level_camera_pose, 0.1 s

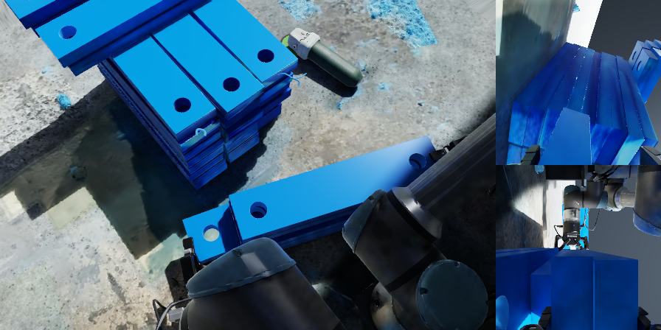R 444 917 427, -95 -1 -32, 1 -100 0, 69. L -124 961 242, -22 1 98, -29 -95 -6, 88. Camera 1100, 0 91 42, 100 0 0
R611729357405499468501400500069 L469740310478501598471405494088

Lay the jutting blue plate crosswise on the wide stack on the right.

R612729357405499468501400500028 L469741310478501598471405494088
